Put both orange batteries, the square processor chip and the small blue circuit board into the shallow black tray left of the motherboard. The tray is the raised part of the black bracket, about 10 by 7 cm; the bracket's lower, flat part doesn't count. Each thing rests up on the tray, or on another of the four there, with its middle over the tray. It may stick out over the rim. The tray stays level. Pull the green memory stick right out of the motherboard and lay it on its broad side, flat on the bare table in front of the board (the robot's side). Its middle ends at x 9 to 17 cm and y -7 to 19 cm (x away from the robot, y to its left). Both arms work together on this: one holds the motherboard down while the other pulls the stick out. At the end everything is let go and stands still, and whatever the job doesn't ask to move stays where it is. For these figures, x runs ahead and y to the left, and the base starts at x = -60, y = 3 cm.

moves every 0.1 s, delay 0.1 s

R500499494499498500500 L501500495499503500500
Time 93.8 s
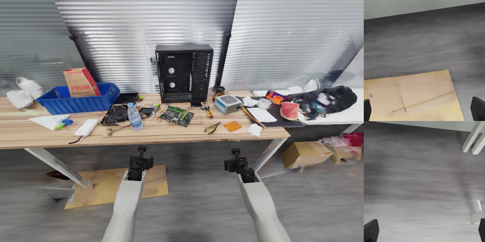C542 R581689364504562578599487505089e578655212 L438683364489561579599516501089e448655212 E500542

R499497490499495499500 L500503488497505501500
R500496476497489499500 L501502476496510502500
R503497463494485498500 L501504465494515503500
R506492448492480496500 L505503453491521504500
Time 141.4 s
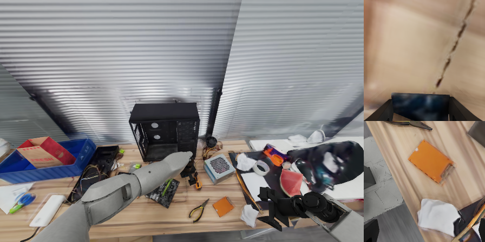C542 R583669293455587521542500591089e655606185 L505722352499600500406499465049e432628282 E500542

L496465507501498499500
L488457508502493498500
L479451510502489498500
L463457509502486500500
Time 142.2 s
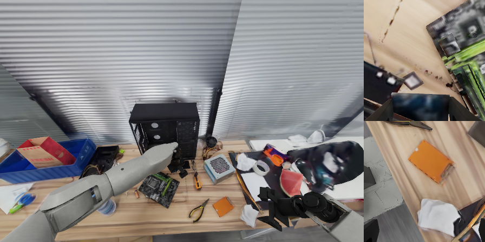C542 R583669293455587521542500591089e655606185 L481700352500600501421501439049e408621275 E500542

L430497497500482500500
L431496499500482500500
L433493501501482500500
L433493501502482500500e470489474
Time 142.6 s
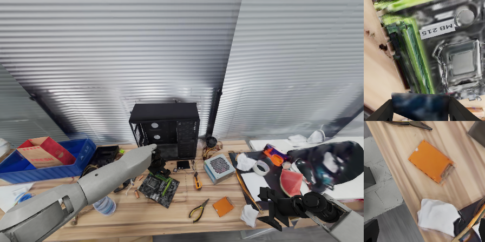C542 R583669293455587521542500591089e655606185 L454702350500600499439499421049e394617265 E500542

L432494500501482500500e472489474
L432497497500483500500
L433497497500483500500
L434496499501483500500
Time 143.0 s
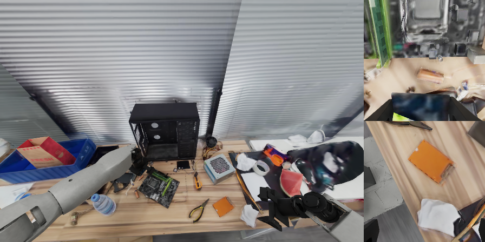C542 R583669293455587521542500591089e655606185 L429702347500600499459499409049e384613255 E500542

L434495502501483501500
L444498502501485501500
L456502502501487500500
L474503502501491499500
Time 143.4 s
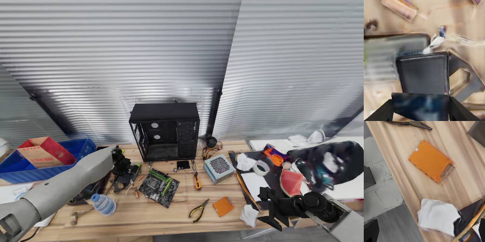C542 R583669293455587521542500591089e655606185 L404703346499600499481499402049e378609250 E500542

L485501503501494499500
L496497506
L500493508
L503492509
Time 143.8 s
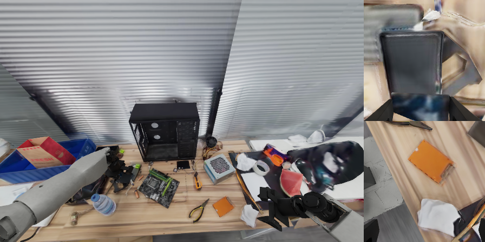C542 R583669293455587521542500591089e655606185 L400705345499600499485498401049e377609248 E500542

L504492509
L504493508
L503495506
L503496504
L502497503
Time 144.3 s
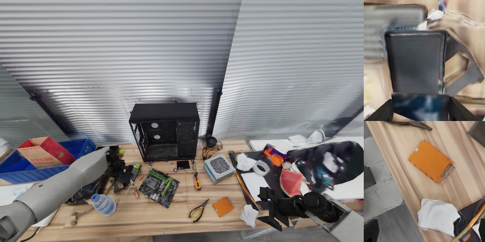C542 R583669293455587521542500591089e655606185 L400704346499600499485499401049e377609248 E500542

L501497502
L501497502
L501497502
L500497502
L500497502
L500498502
L500498502
L501498501
L501498501
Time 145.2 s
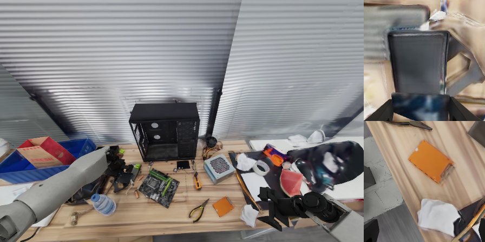C542 R583669293455587521542500591089e655606185 L400704346500600500486500401049e378609249 E500542

hold
L498504503
L496509505500499500500
L495516507500498500500
L494521507500498500500
L497520505
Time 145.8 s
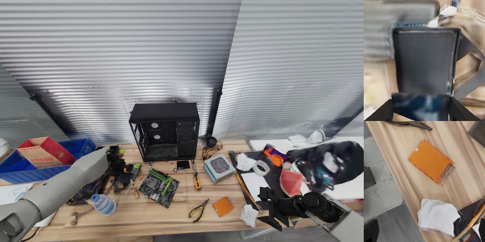C542 R583669293455587521542500591089e655606185 L398709349500600500488500401049e380611250 E500542

L500517502
L501514500
L501512500
L502507499
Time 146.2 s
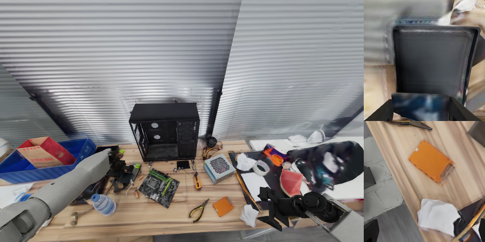C542 R583669293455587521542500591089e655606185 L398714350501600501489501401049e383614252 E500542

L501503499
hold
hold
L500500499500500500519
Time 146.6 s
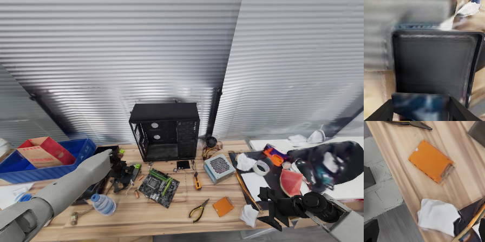C542 R583669293455587521542500591089e655606185 L398715350501600500489501401049e383614253 E500542

L500500499500500500519
L500500499500500500513
hold
hold
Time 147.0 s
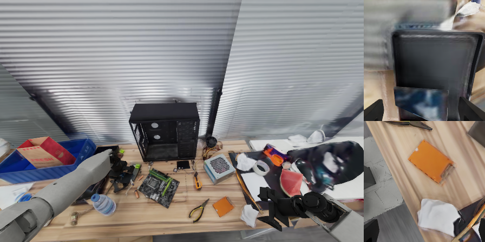C542 R583669293455587521542500591089e655606185 L398715350501600501489501401067e383614252 E500542

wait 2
L500493500
L500487500
L503479499500503501500
L505472499500505501500
L520468499500513501500
L531467500501520501500
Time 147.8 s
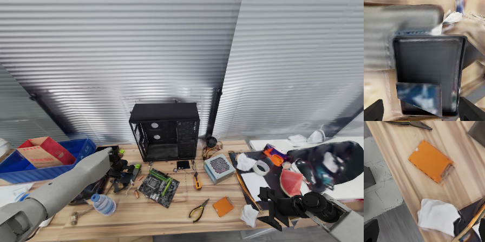C542 R583669293455587521542500591089e655606185 L402707349500600500481500402067e380611252 E500542

L544476503501526500500
L549486504501529500500
L553494506501531500500
L555497507501531500500
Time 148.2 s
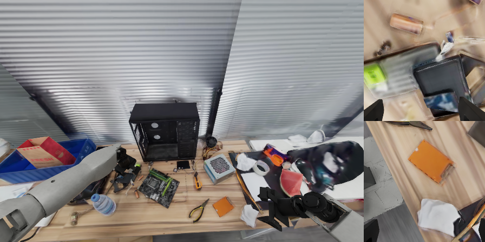C542 R583669293455587521542500591089e655606185 L418701350499600502444501417067e381610255 E500542

L556496509501530500500
L557495510501530500500
L556495510501531499500
L556495510502531499500
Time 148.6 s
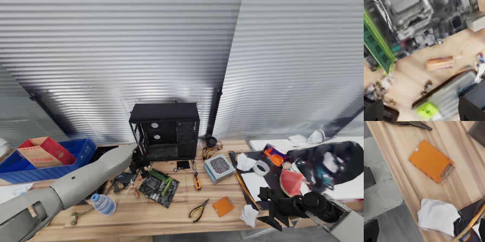C542 R583669293455587521542500591089e655606185 L439701352499600502414500448067e388612262 E500542

L555495509502530500500e524509520
L556496509501530500500e526508522
L558498507501530500500
L558496509501531500500
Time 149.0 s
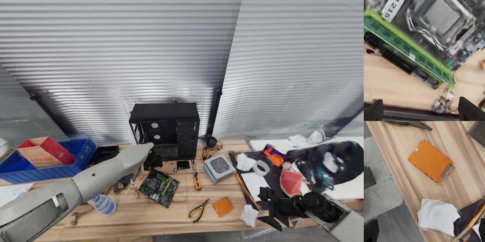C542 R583669293455587521542500591089e655606185 L457701354500600504401501484067e395615269 E500542

L555500513501528500500
L554505516501526500500e534492536
L547514515501520500500e533489536
L539517517502517501500e533489533
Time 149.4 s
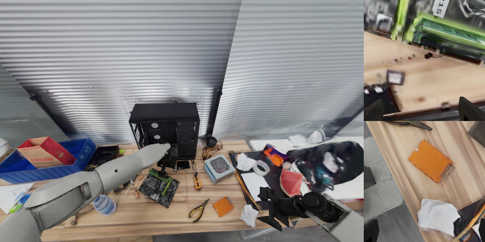C542 R583669293455587521542500591089e655606185 L480706357503600503403502525067e408616280 E500542

L522518518503509501500
L511521510
L502522503e512495510
L496523498e508493509
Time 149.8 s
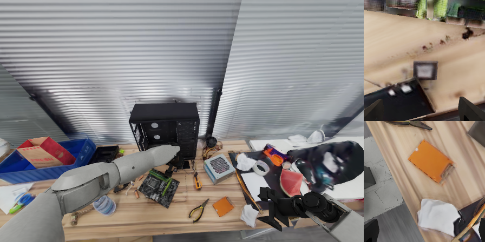C542 R583669293455587521542500591089e655606185 L487714362502600506406500533067e416614287 E500542

L498509500
L502495508
L502493507
L501497503
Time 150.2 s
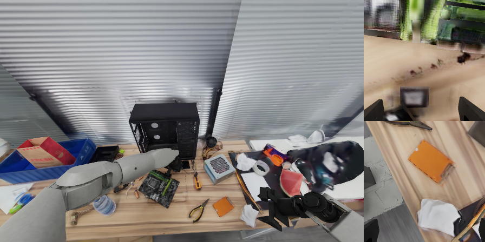C542 R583669293455587521542500591089e655606185 L485718362501600505405500532067e418613289 E500542

L501498500
L501498500
hold
hold
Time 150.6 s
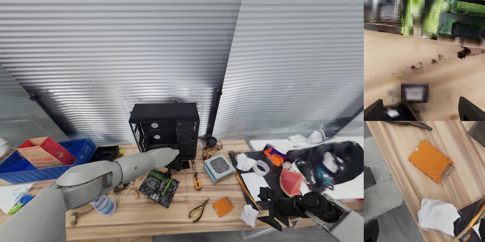C542 R583669293455587521542500591089e655606185 L485717362501600505405500533067e418613289 E500542

hold
L503502501500500500495
L507504503500500500495
L509507502500500500494
L507509502500500500494
L503509500500500500495
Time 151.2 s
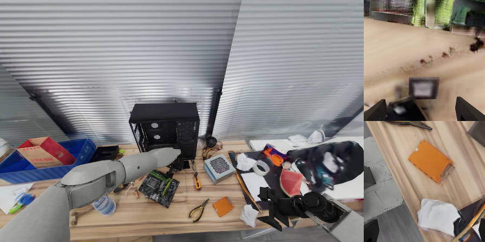C542 R583669293455587521542500591089e655606185 L488718363502600505405501533059e420614290 E500542

L499510497499500501494e504499502
L498509494499501500494e501499501
L498506495500501500494
L498503497500500500494
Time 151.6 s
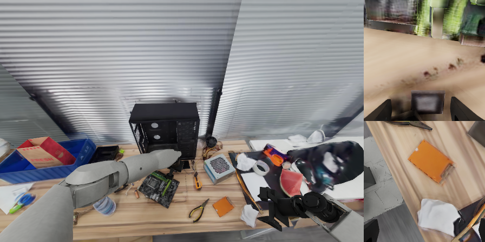C542 R583669293455587521542500591089e655606185 L488722362502600505406500533051e422614290 E500542

L499501499500500500494
L500501498
L500501498
L500501498
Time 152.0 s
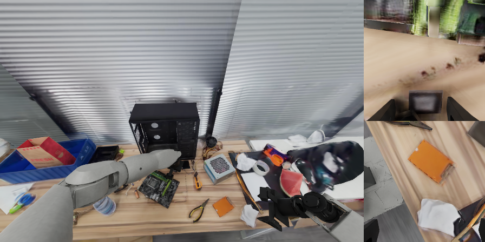C542 R583669293455587521542500591089e655606185 L488722362502600505406500533046e422614290 E500542

L500501498
L500501498
L500501498
L500501498
L500501498
hold
L500501498
L500501498500500500495
L500501498500500500495
L500501498500500500495
L499501498500500500495
L499501498500500500495
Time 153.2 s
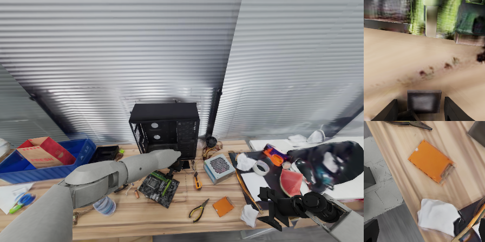C542 R583669293455587521542500591089e655606185 L487722362502600506406500533039e422614290 E500542

L499501498500500501495
L500501498499500501495
L499501498499500501495
L500501498500500500495
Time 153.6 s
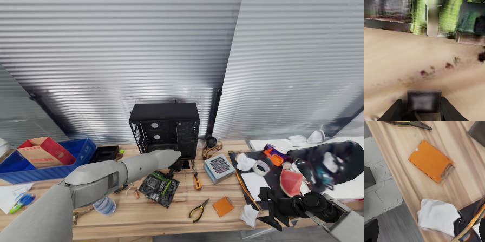C542 R583669293455587521542500591089e655606185 L488722362502600506406500533032e422614290 E500542

L499501498500500500495
L499501498500500501495
L499501498499500501495
L499501498499500501495
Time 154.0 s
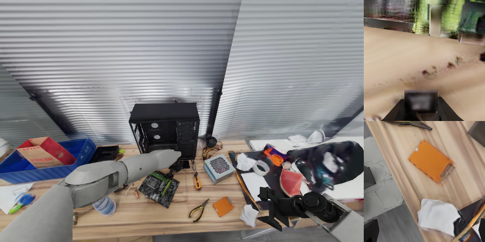C542 R583669293455587521542500591089e655606185 L488722362502600506406500533028e422614290 E500542

L499501498500500500495
L499501498500500500508
L498501498
L499501498
